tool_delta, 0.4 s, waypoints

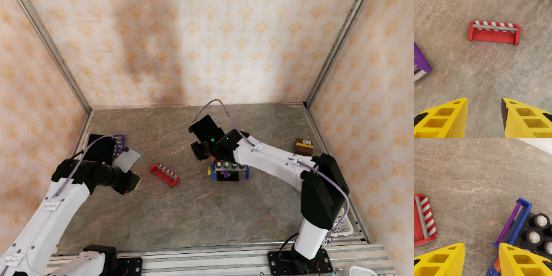R -7 653 483, -27 75 60, 85 -11 51, 32. L -244 656 351, 18 89 42, 86 6 -50, 33. Camera 833, 1 78 62, 100 -2 0

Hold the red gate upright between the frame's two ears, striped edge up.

R499431531518492484501 L481489489502478475500
